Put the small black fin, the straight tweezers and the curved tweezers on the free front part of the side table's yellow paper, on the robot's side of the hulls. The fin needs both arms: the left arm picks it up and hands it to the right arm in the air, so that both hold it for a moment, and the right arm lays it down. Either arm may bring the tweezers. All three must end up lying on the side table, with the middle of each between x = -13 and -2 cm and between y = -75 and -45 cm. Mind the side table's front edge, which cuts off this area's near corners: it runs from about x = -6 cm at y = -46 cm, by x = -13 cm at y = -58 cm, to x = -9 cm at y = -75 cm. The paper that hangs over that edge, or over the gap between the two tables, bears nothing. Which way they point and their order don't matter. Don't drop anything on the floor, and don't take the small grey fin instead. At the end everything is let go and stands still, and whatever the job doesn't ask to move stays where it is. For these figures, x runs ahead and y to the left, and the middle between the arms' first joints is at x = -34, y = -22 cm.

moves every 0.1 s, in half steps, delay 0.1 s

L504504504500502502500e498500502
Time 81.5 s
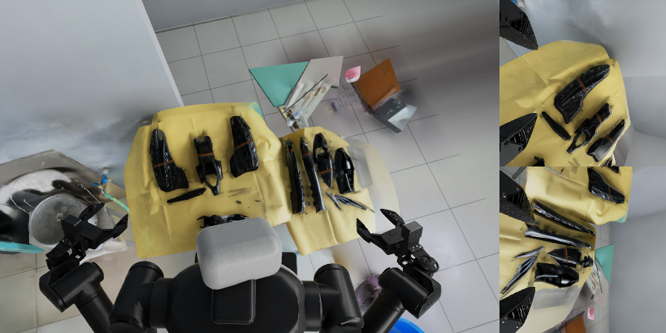C571 R604764297471557577594502534093e567743188 L380760303531556577592503461093e413744192

L519516513496510506500e494504508
L537534526493518512500e491506516
L560544539491528518500e487508523
L580554542489536525500e485510527
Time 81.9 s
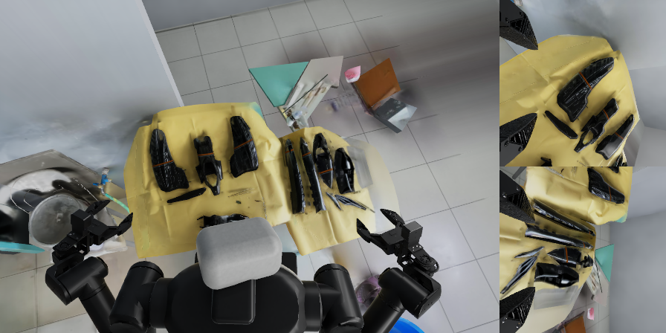C571 R604764297471557577594502534093e567743188 L386766307533563570587509451093e412745194

L594560540489544529500e483510529
L604564533489548529500e483510529
L603564525487548531500e483508531
L601560515490548533500e485508529
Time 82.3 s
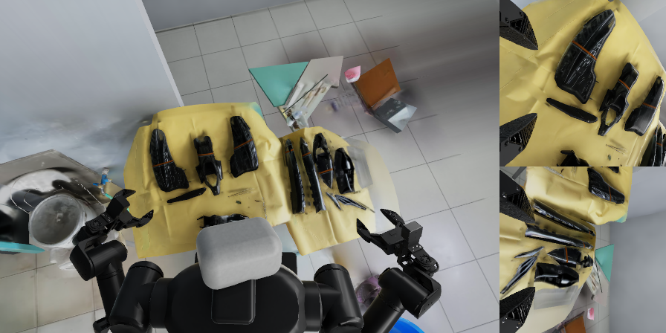C571 R604764297471557577594502534093e567743188 L404779314536577553563522426093e409747200

L594552508491546530500e487506525
L580546500491540524500e489504521
L560534497495530520500e491504516
L536520496497518512500e494502508
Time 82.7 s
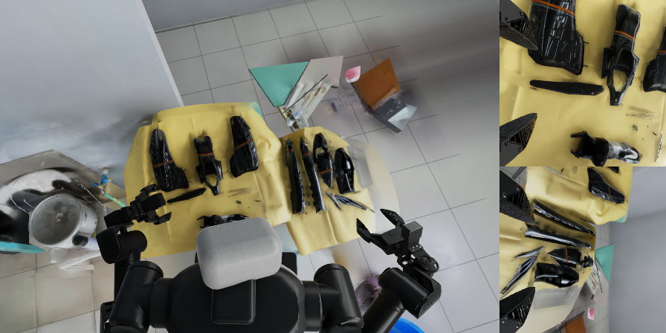C571 R604764297471557577594502534093e567743188 L419789315532586539536527411093e407748204

L518508497498508504500e498500504
L504502502
hold
hold
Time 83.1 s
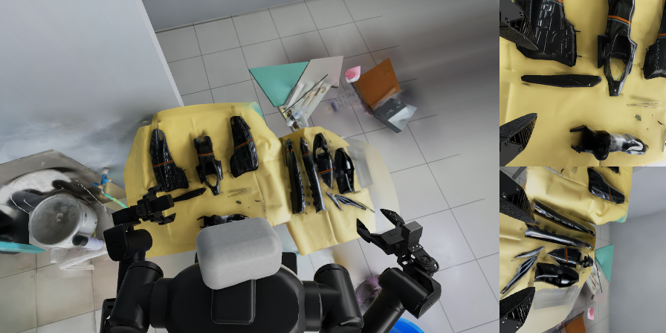C571 R604764297471557577594502534093e567743188 L421790314532587538532527409093e406748205

hold
L498506502500500500493
L498512506500500500493
L498522508500500500476
L498526508500500500479e484494503
L500526506500500500485e482492501
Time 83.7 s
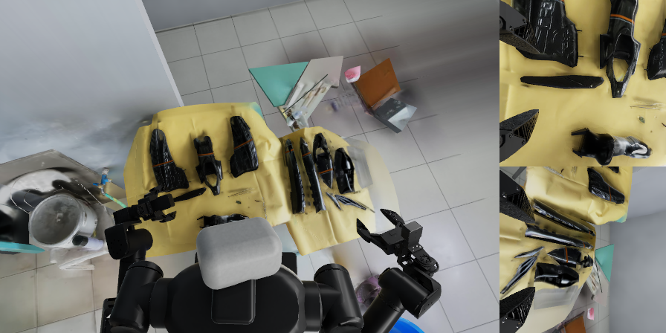C571 R604764297471557577594502534093e567743188 L421793316532587538533528410073e406748206

L498526506500500500478
L500528506498500500483
L498526506498500500487
L498520508500502500491
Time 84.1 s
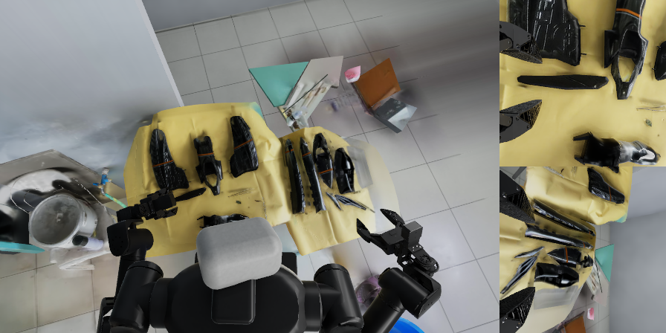C571 R604764297471557577594502534093e567743188 L420798317532587538533527409053e404748206

L498518506500500500495
L500512504
L500508502
L500504502500500498460
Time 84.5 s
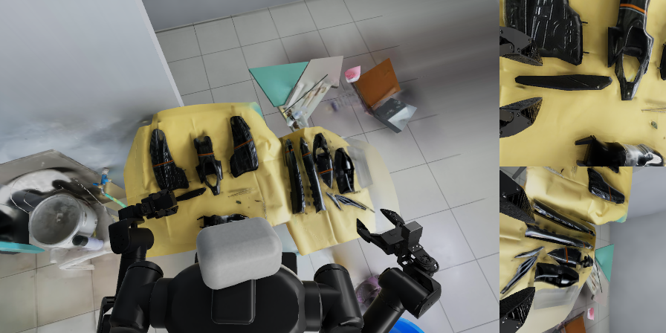C571 R604764297471557577594502534093e567743188 L420801318532587538532527409049e404748207

L502502500500500498460
L500500502502500500462
L500502498500500500481
L500502498500500500487
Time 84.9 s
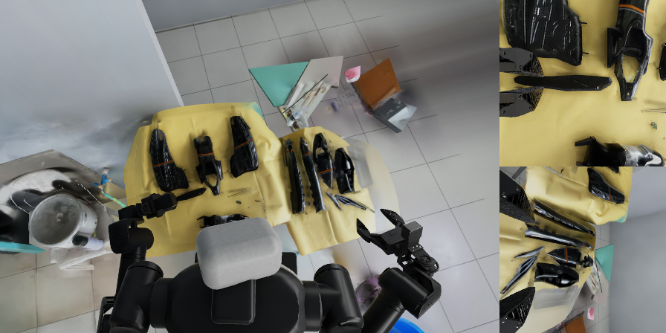C571 R604764297471557577594502534093e567743188 L420801319532587538532528409014e404748207

L500502498500500500487
L500502498500500500487
L500490496
L502480492
L502478496
L502476496
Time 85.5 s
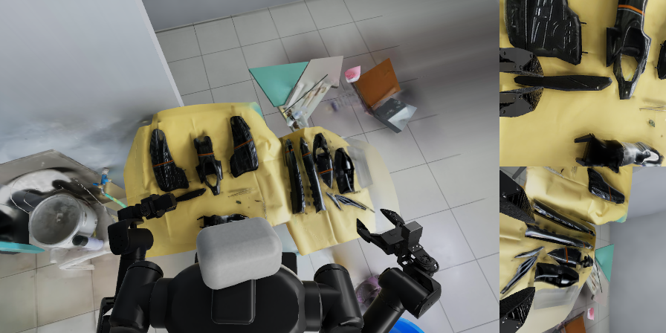C571 R604764297471557577594502534093e567743188 L421799317532587538532527409014e404748206

L502472494
L502466494
L502466494
L502468494
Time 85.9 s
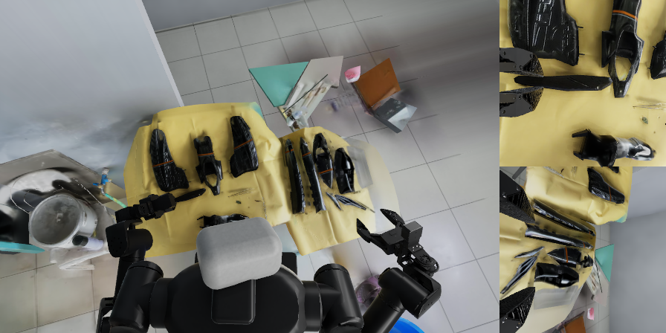C571 R604764297471557577594502534093e567743188 L421793316532587537532527409014e404747206

L502476498
L502476496e486494501
L502470494e484492499
L502474496
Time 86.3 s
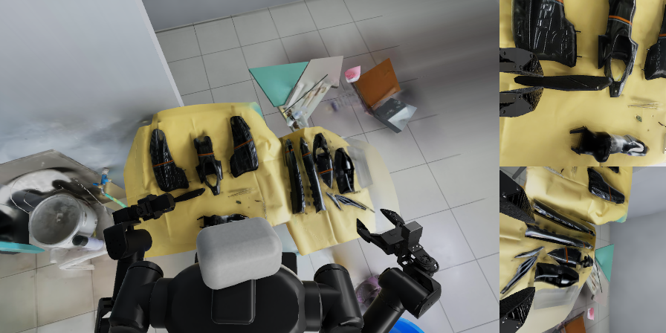C571 R604764297471557577594502534093e567743188 L421789314532587538533527409014e403747205

L502486500
L500494500
L500494500
L500496500
L500496502
L500496502
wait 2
L506498504e500502504
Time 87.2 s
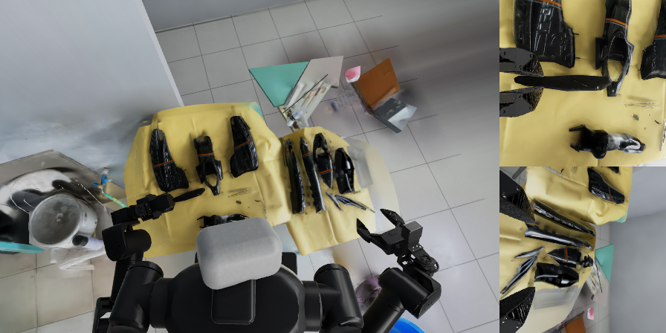C571 R604764297471557577594502534093e567743188 L422787314532587538532528409014e402746206

L522500509500500496490e503506514
L547500520500502492490e505514528
L569500529497504488490e508518544
L590500534497506486490e511522556
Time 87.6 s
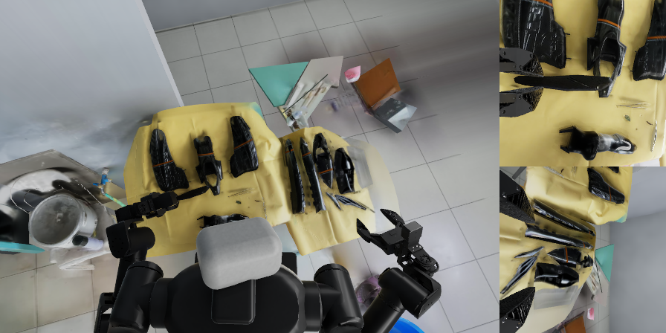C571 R604764297471557577594502534093e567743188 L430787318537585537533525409014e403748211

L608496537497510486490e513522565
L622492536497512486490e516522575
L632488534497514488490e518518583
L635486526496516490490e518514589
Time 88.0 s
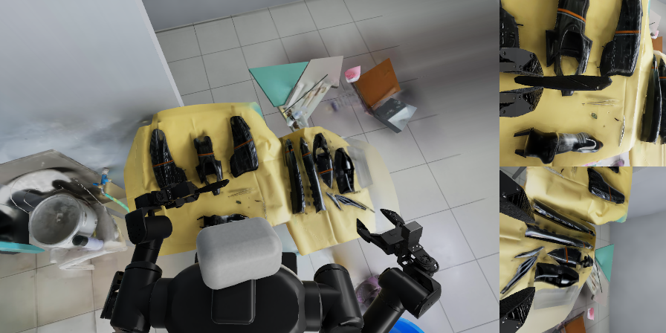C571 R604764297471557577594502534093e567743188 L453785325547582532529520407014e406752225

L637484518496518494490e519508595
L629484510496518500490e519502597
L620486500496518504490e519494595
L608490495498518508490e516488593
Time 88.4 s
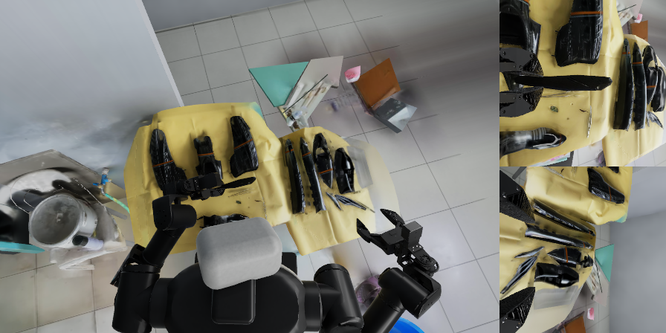C571 R604764297471557577594502534093e567743188 L478782327552582524519516403014e409753243

L590496490499516512490e514482587
L572502489501514514490e512478582
L556506489503512516490e510474576
L538510490503510518490e509472568
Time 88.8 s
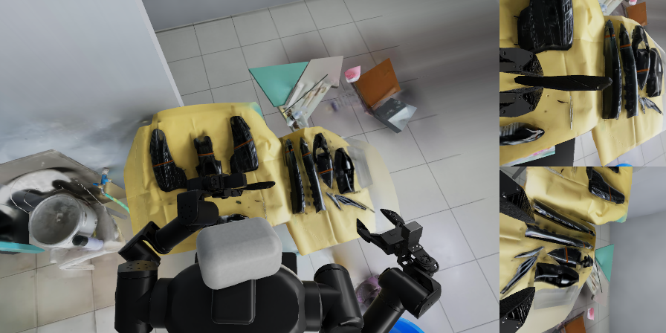C571 R604764297471557577594502534093e567743188 L493782325547586519509517402014e412749259

L522512493505508518490e509472560
L512512495505506518490e506474550
L504510500505504516490e506478540
L502508500503502512490e505484528
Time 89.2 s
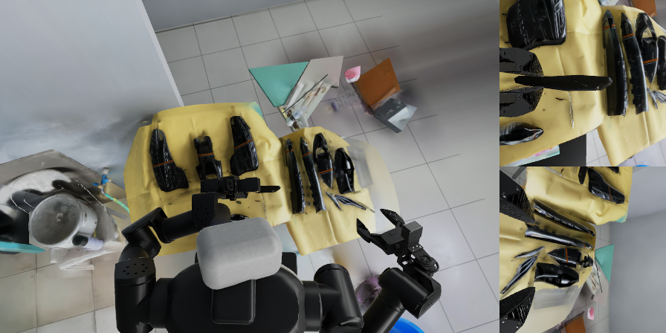C571 R604764297471557577594502534093e567743188 L496784324537591520503520402014e413744269

L502506500502502506490e503490516
L502504500e500496506
hold
hold
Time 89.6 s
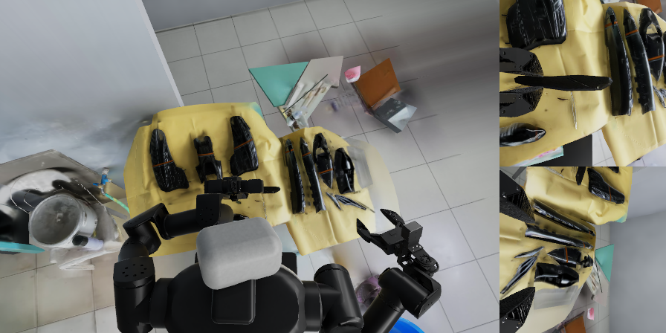C571 R604764297471557577594502534093e567743188 L496784324535591520502521402014e413743272

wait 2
R494500504e502502502
R481504519500494500500e505506512
R460506540502486500500e511512524
R437506559504478502500e518516535
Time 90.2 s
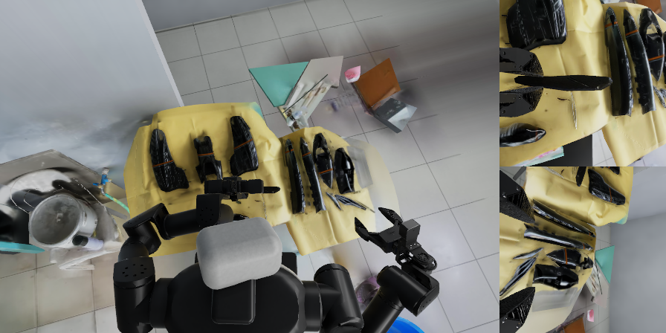C571 R600764301468557575592502538093e568745191 L496784324535591521502521402014e413743272

R415508570502472502500e522518545
R398508577502466500500e525520555
R382506580504462496500e525520563
R367504576504460494500e525518569
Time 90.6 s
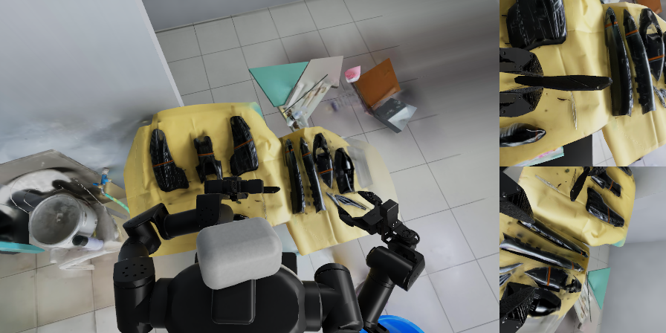C571 R581766316453557567582500557093e573748201 L496784324535591521502521402014e413743272

R357504569502456492500e527516573
R355504559501452488500e530512579
R356506547503452484500e528506579
R361510531503454480500e528502575
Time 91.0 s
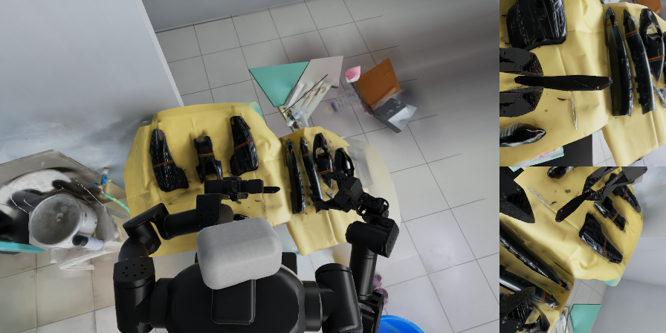C571 R553768328439561551559493580093e578750216 L496784324535591521502521402014e413743272

R371516516501454476500e527496573
R384520503501456474500e525492571
R400526495503458474500e523490563
R417532486503462472500e523488557
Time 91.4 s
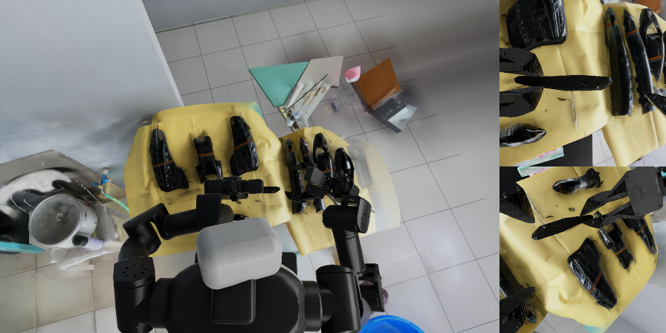C571 R530772329438572533530483594093e583749229 L496784324535591521502521402014e413743272

R435534481501466472500e520486551
R451532478501470476500e518484545
R465530480501476478500e518486535
R479526483501482480500e513488529
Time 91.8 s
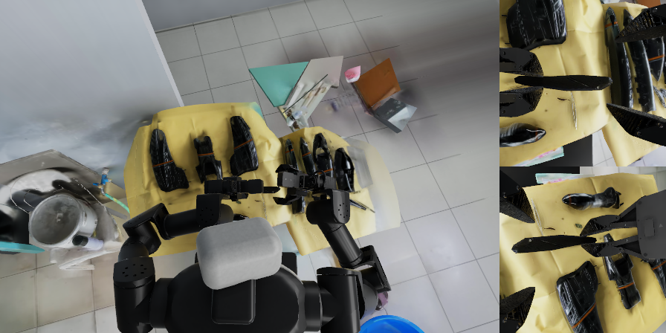C571 R519779325447582521507479598093e587746238 L496784324535591521502521402014e413743272

R485520487501486486500e509490522
R494514492502492492500e507494512
R498506498e502498506
hold
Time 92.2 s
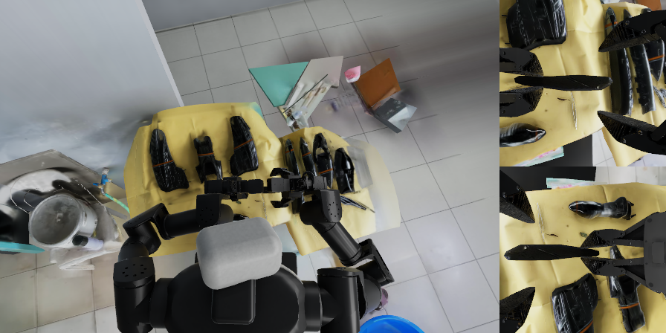C571 R517782323451585518499478598093e589745241 L496784324535591521502521402014e413743272

hold
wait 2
R502502502500500500493
R502506502500500500493
R504510502500500500478
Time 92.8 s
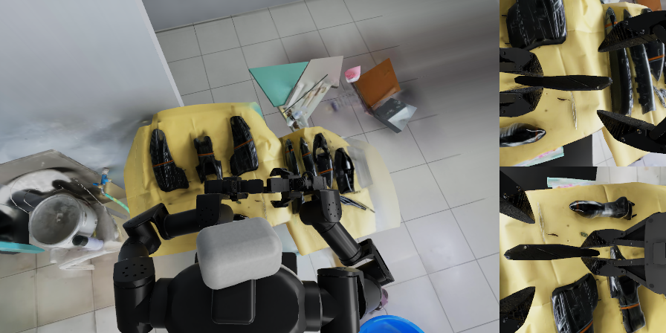C571 R517782324452585519499478597088e589745241 L496784324535591521502521402014e413743272

R504512500498500500481
R504514498498500500486
R502510498500500500494
R504510498
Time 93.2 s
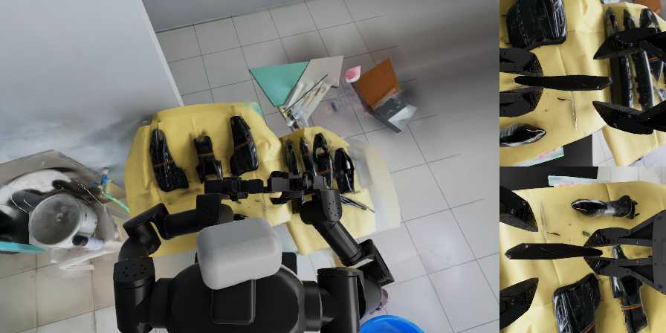C571 R518784324452585519499478597070e589745240 L496784324535591521502521402014e413743272

R502508498e508494500
R502508498498500500483e508494502
R502508498498500500483
R502508500500500500487
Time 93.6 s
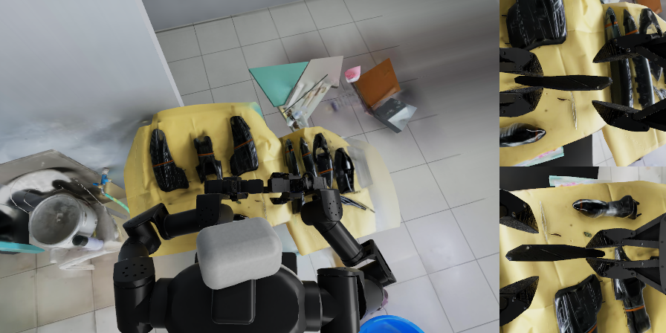C571 R518785324452586519499478598057e590744240 L496784324535591521502521402014e413743272

R502508498500500500495
R502510498
R504510498
R502506498
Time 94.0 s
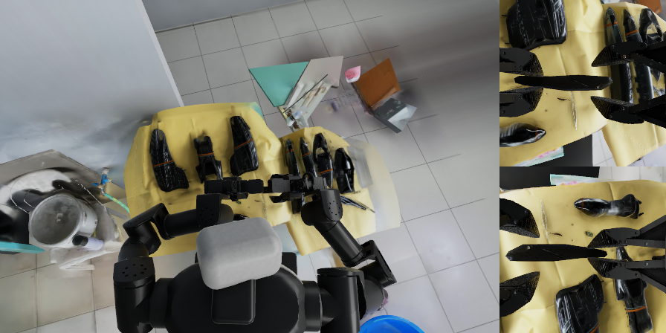C571 R519786324452586519499478597053e590744240 L496784324535591521502521402014e413743272

R502506498498500500493
R502508498498500500493
R502508498500500502495
R500504498500500502460
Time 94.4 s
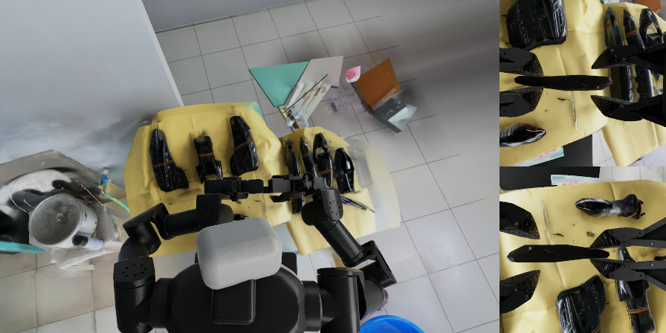C571 R519787325451585519499478597047e590744239 L496784324535591521502521402014e413743272

R502504498498502500460
R500502498498500500463
R500500500500500500478
R500500500500500500478
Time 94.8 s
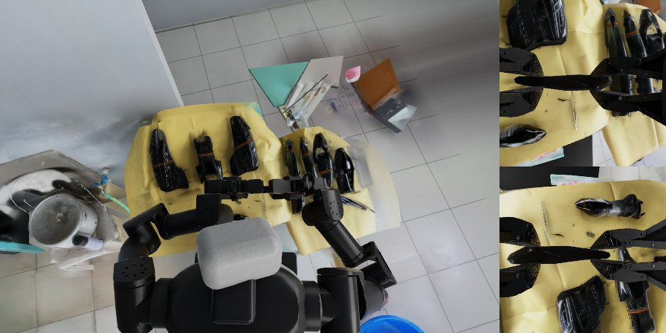C571 R519788324451585519499478598023e590744239 L496784325535591521502521402014e413743272

R500500500500500500478
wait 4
L502500500500500500540
L502500500500500500540
L500500500500500500540
L498500502500500500529
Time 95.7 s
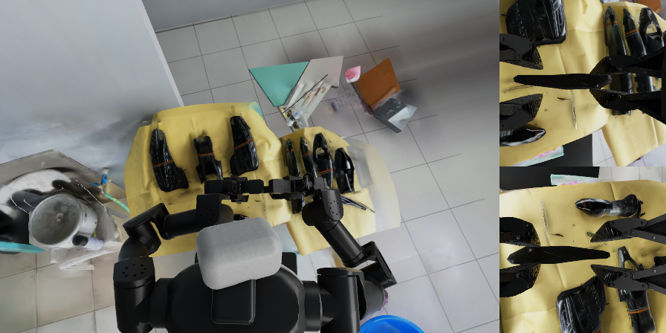C571 R519788324451585519499478598023e590744239 L496784324535591520502521402050e414743272

L500500502500500500516
L498500502502500500508
hold
hold
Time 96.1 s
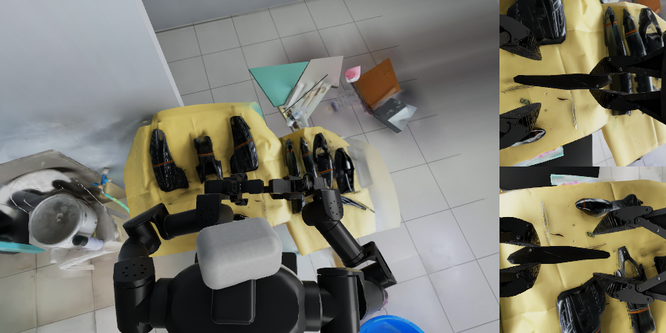C571 R519788324451585519499478598023e590744239 L496784324535591520502521402066e413743272

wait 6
R506504502e500500498
R526512507498502498490e502500494
R555524511494504498490e504498490
R583532514490506498490e507498484
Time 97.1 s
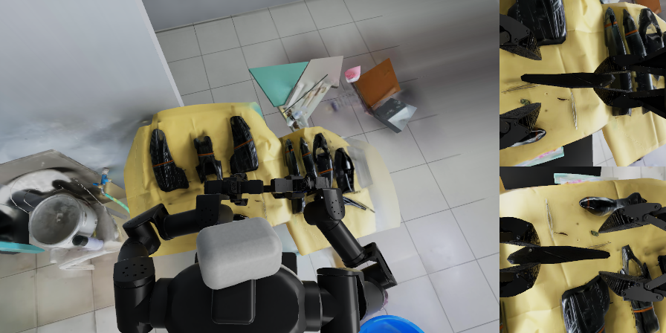C571 R524790326452586518499479598023e591744237 L496784324535591521502522402066e413743272

R613540513488510499490e509496480
R635544508488512499490e511496473
R654546495488514501490e513494469
R667542480488516503490e514492465
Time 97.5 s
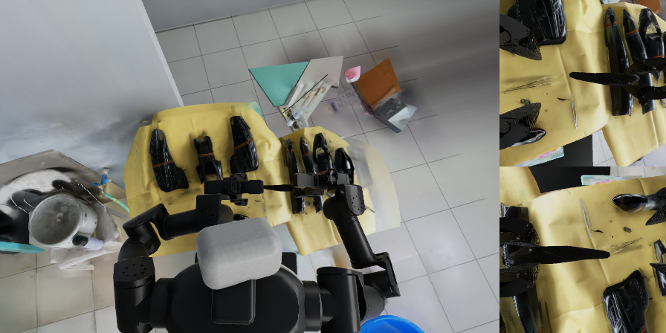C571 R549798327454587515505486599023e592743233 L496784324535591521502522402066e413743272

R678540462486516503490e514490463
R680532445488518505490e514490463
R675524434492520506490e514488461
R664518420496520508490e514488461
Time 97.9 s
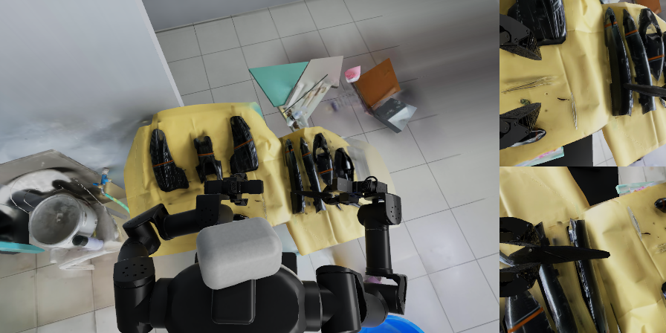C571 R585804317452587514516493599023e595741226 L496784324535591521502522402066e413743272

R648510413498518508490e512486463
R630504412498518506490e510488465
R610500419500516504490e509488470
R587498430502514504490e507490474
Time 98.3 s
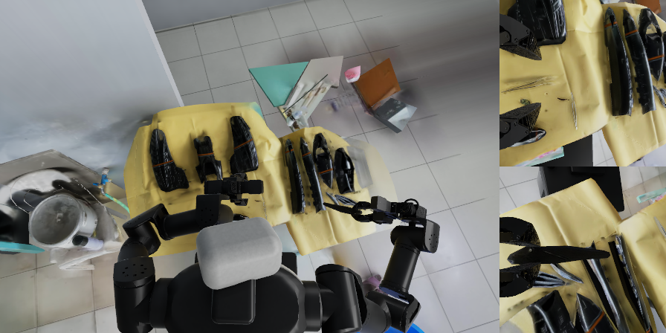C571 R611806300450585519526494596023e597739219 L496784324535591521502522402066e413743272

R561496445502510502490e505492480
R534496466502506502490e503494488
R513498485e502498494
R504500494
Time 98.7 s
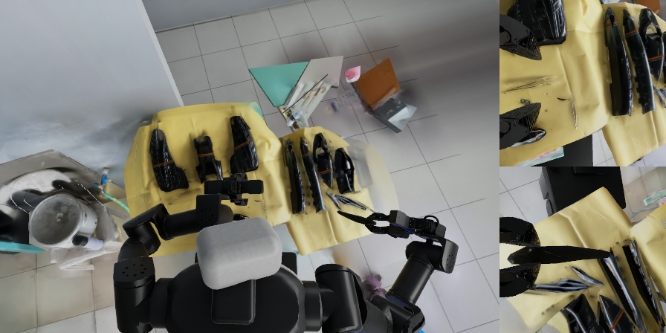C571 R619805293450584523531493595023e598738216 L496784324535591521502522402066e413743272

hold
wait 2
R498510500 L488498499
R496522502 L478498499
R496528506e516484499 L472500497
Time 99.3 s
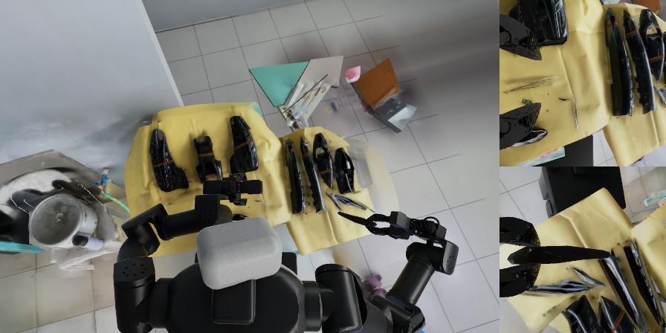C571 R619807293450584523531493595023e599737216 L494784324535591521502522402066e411743271

R496522506e522478495 L478500497
R498526496 L478498497
R494530498 L476496497
R494530504 L472496497
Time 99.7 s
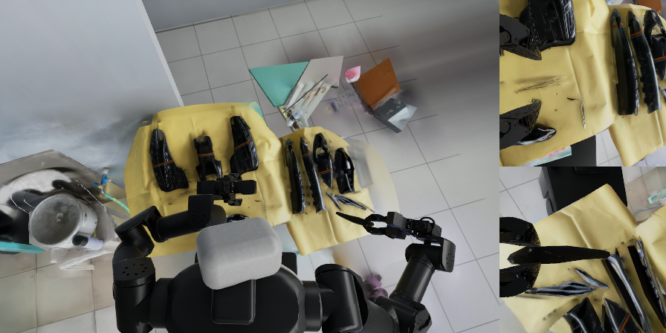C571 R619812293450584523531493595023e601735217 L489784324535591521502522402066e407742269

R496528506e508492510 L472494497
R496530506e510492510 L472494497
R496530500 L472494497
R494530502 L472496495
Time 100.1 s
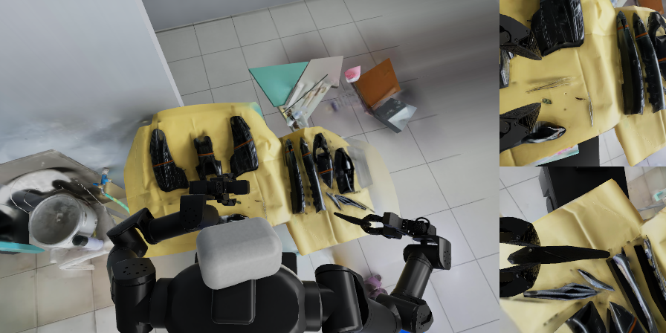C571 R618818294450584523531493595023e602735220 L483782323535591521502522402066e402741266

R496524506 L476496497
R496526506 L478494497
R494528508 L478492497
R494528506 L476490497
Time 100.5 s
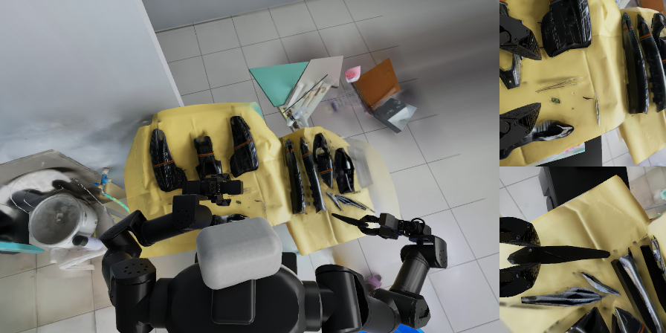C571 R617824294450584522531493595023e602735223 L478781323535591521502522402066e398740264

R494528508 L476490497
R496522506 L482492497
R496512506 L490496496
R498506504 L494498496
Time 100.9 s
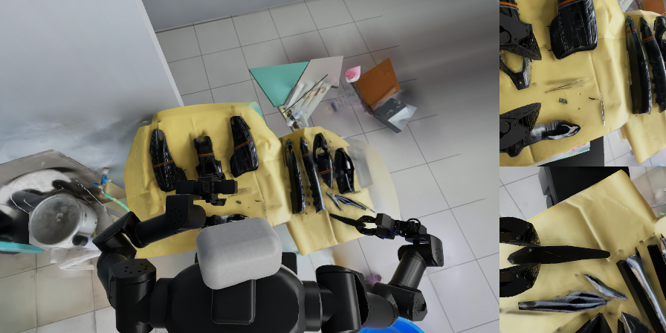C571 R617828295450584522531493595023e601736227 L475779323535591522502522403066e395739263

R498504504500500500522 L498500496
R498502504500500500522
R500500504500500498519
R500500502500500498508
